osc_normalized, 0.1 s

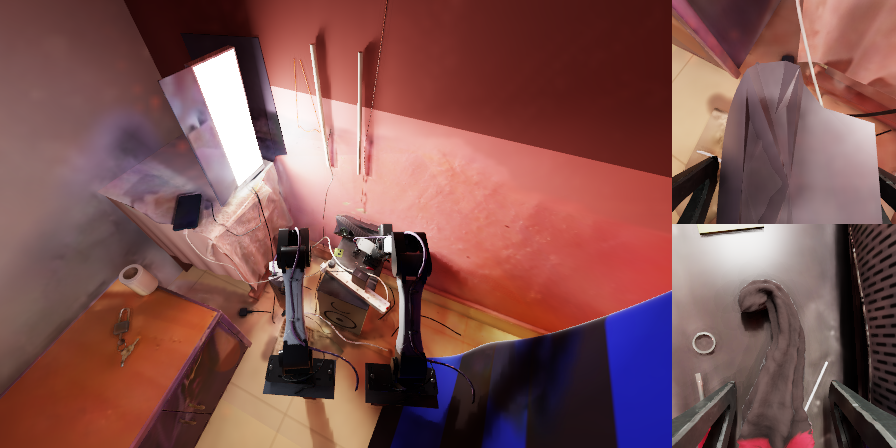R 490 -71 397, 33 32 -89, 90 -39 19, 63. L 374 305 344, -14 57 -81, 98 21 -2, 90. Camera -118 50 1394, 62 3 -79, 7 -100 2

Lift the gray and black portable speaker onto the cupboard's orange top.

[0.000, 0.000, 0.000, 0.000, 0.000, 0.000, -0.39, 0.003, 0.004, 0.002, -0.003, -0.004, 0.001, -1.00]
